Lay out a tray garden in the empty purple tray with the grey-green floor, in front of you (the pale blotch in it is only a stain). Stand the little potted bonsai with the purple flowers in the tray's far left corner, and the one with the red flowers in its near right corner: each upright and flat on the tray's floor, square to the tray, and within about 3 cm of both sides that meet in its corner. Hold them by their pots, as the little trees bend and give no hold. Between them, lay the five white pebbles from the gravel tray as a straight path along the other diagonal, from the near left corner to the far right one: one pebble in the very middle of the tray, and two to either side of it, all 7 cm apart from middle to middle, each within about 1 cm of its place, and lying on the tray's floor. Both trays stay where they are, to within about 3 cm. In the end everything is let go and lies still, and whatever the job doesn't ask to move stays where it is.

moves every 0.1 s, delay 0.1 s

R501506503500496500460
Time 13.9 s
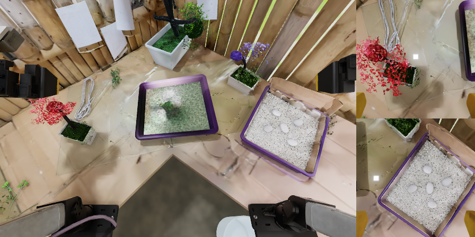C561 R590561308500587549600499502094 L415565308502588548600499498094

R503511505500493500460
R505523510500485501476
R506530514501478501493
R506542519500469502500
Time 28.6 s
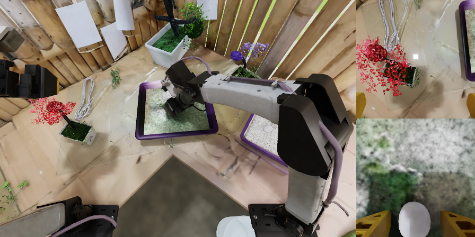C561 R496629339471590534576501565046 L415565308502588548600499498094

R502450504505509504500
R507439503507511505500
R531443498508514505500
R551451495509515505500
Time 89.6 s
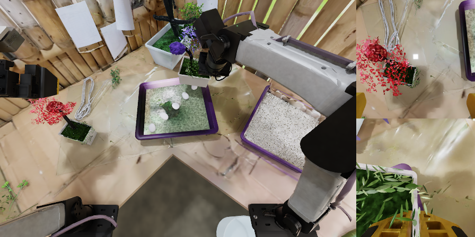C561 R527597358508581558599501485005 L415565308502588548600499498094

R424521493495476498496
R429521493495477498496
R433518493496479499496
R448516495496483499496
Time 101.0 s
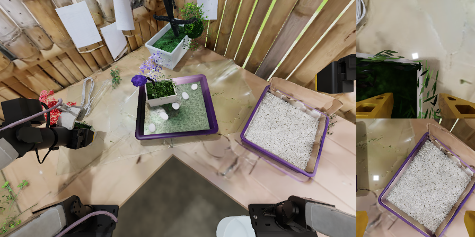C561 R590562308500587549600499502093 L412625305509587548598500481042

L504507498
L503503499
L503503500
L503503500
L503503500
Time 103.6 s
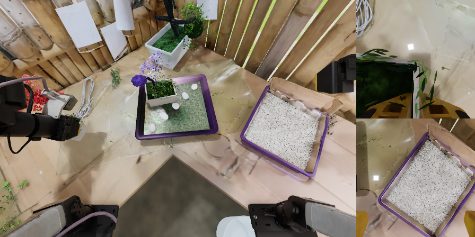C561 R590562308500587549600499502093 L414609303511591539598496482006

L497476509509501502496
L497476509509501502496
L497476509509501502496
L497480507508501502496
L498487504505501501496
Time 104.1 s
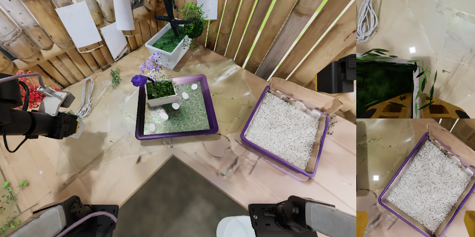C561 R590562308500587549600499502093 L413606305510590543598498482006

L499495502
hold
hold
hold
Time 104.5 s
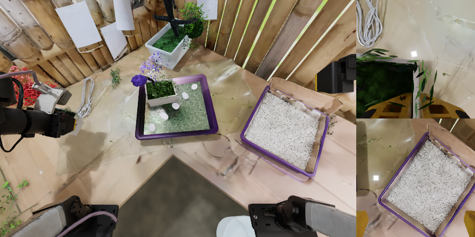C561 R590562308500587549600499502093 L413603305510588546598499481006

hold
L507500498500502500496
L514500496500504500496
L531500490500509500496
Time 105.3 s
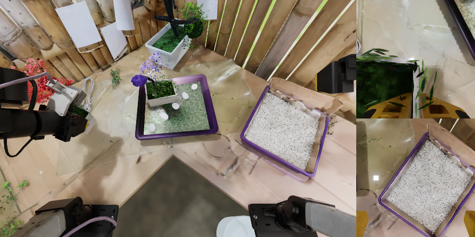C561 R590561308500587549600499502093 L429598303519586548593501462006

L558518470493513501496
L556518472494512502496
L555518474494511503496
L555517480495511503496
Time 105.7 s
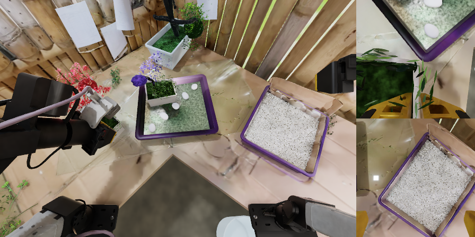C561 R590561308500587549600499502093 L452599294531586541580499440006

L556517487496511504496
L557513495497512504496
L560506502500514503496
L562501511502516501496
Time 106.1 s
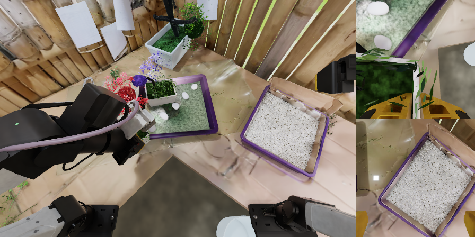C561 R590561308500587549600499502093 L473603289537588529567497425006

L562502514502517502496
L561503518501519502496
L562504521501521502496
L561503526501523500496
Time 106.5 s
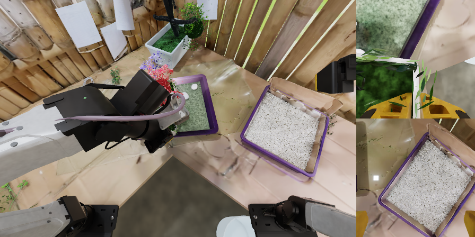C561 R590561308500587549600499502093 L493602296540588523553498415006

L561504528501524500496
L554505527501523500496
L546506525500521501496
L533507518500516501496
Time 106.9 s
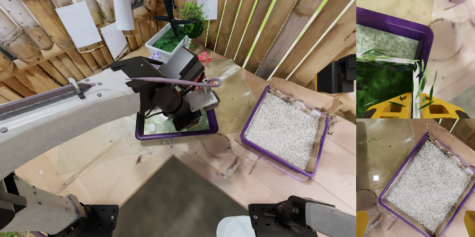C561 R590561308500587549600499502093 L512602307545588515533499406006

L525506513500513501496
L512506506500508501496
L506507503500504501496
L501508500
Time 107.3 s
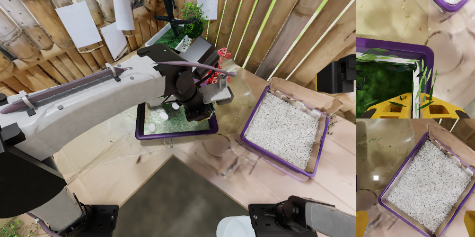C561 R590561308500587549600499502093 L520601311547588510521500402006

L501508501
L501508501
L501508501
L500509500
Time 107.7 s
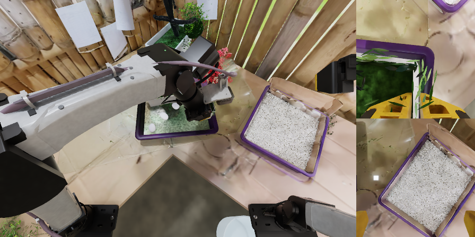C561 R590561308500587549600499502093 L520601312547588510520500402006

L500506500
L500503499
hold
hold
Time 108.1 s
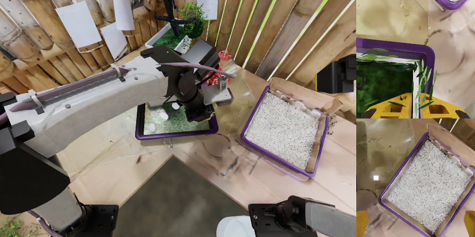C561 R590561308500587549600499502093 L520603312546588509520499402006

L499507500
L498514501
L497524502
L493535500
L491536498497500503496
L492532497497500503496
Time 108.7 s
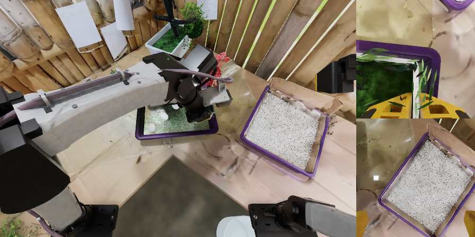C561 R590561308500587549600499502093 L521607314548587511520501402006

L493527496498501502496
L494524495
L494523495498501502496
L494523495498500502496
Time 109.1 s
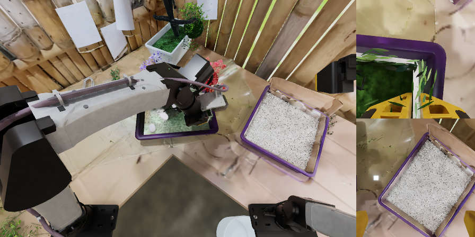C561 R590561308500587549600499502093 L520613314548587510520501402006

L495519495498500502496
L494516495497500502496
L494512495497500502496
L495511495
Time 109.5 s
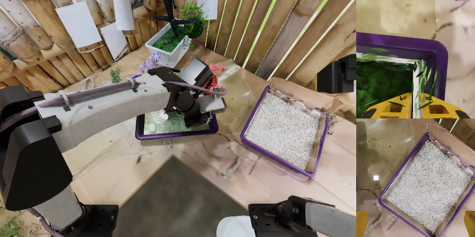C561 R590561308500587549600499502093 L520616314548587510520500402006

L495511495
L495511495
L496510496
L497506498
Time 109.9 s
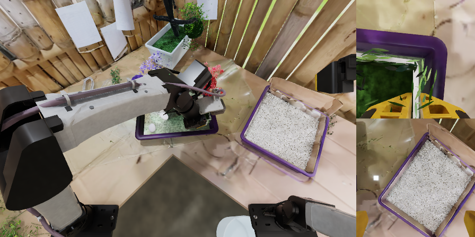C561 R590561308500587549600499502093 L519617313547588509520499402006

L499502500
L498502499
L499502499
L499502499
L498502499
L499502499
L499502499
L499502499
L499502499
L499502499
L499503499
L499505499
L499505499
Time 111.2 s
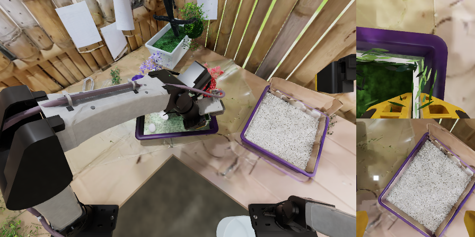C561 R590561308500587549600499502093 L519618313547588509519499402006

L498505498
L498504498499499501528
L498504498499499501528
L500500500500500500518
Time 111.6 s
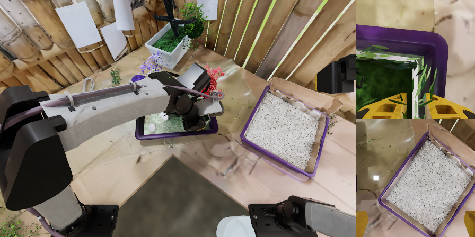C561 R590561308500587549600499502093 L519619312547588508519499402023

L498501502
L498501502
L498501502
L498496502501497501500
L499491502501496501500
L499486502501495501500
L499481502501494501500
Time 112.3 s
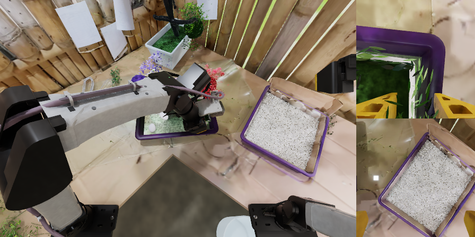C561 R590562308500587549600499502093 L519619312547588507520497402033

L499471498502492500500
L500461495503490499500
L494449488504487497500
L491438482505485495500
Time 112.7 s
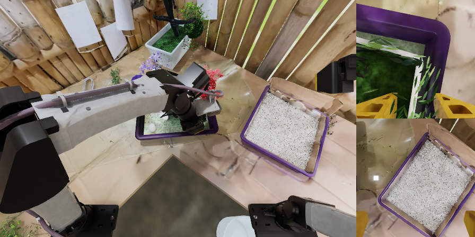C561 R590562308500587549600499502093 L515618311541591509530496405033

L473433480506481494540
L456437483505477495540
L441447491503475496540
L435454500503474496523
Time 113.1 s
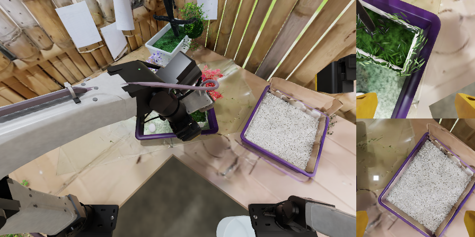C561 R590562308500587549600499502093 L504602305539590520547498412078

L429459506503472497510
L429461505503473497500
L430461504504474497500
L430461503504475497500
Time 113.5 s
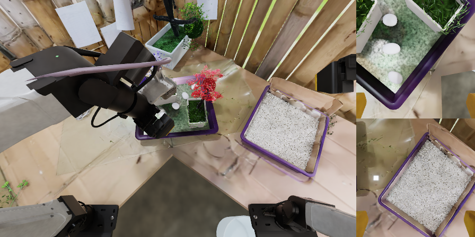C561 R590562308500587549600499502093 L480591306531590531572499431094

L430462503504476498500
L430462503504477498500
L432459504506477498500
L433453506508478497500
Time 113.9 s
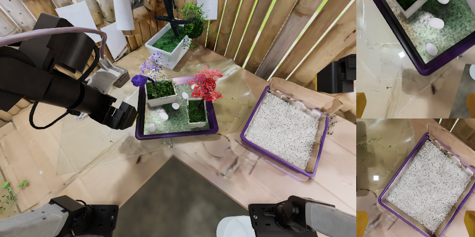C561 R590562308500587549600499502093 L453585306519591536590498456094

L434449506510479497500
L435450505510481498500
L445454504509485499500
L454459504508489499500
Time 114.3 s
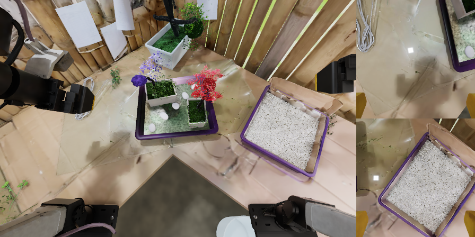C561 R590562308500587549600499502093 L427575307506591542599499487094

L470468505507494499500
L481475504506497500500
L494479503506501500500
L500480502506503500500
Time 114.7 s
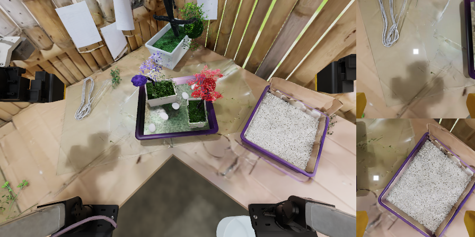C561 R590562308500587549600499502093 L415569308500590543600500500094

L504482502506504500500
L504483502506504500500
L504483502506503499500
L504483502506503499500
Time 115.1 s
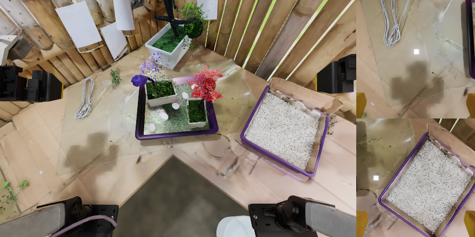C561 R590562308500587549600499502093 L414569308500590544600500500094

L504486501505503500500
L503492500503502500500
L502495499
L502496499
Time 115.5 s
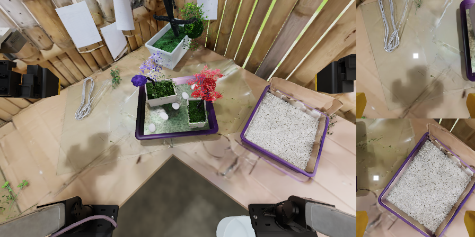C561 R590562308500587549600499502093 L415566308502588547600499498094

L501497499
L501498499
hold
hold
hold
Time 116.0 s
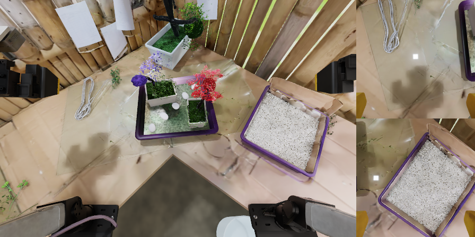C561 R590562308500587549600499502093 L415565308502588548600499498094

hold
hold
hold
hold
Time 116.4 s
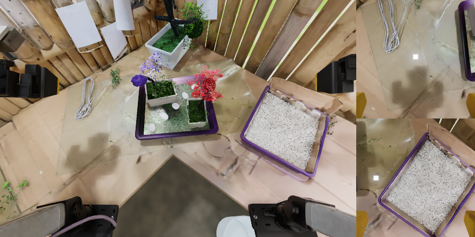C561 R590562308500587549600499502093 L415565308502588548600499498094

hold
hold
hold
hold
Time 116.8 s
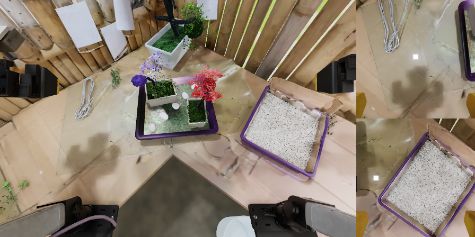C561 R590562308500587549600499502093 L415565308502588548600499498094

hold
hold
hold
hold
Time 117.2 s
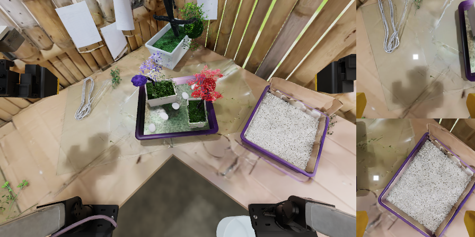C561 R590562308500587549600499502093 L415565308502588548600499498094

done
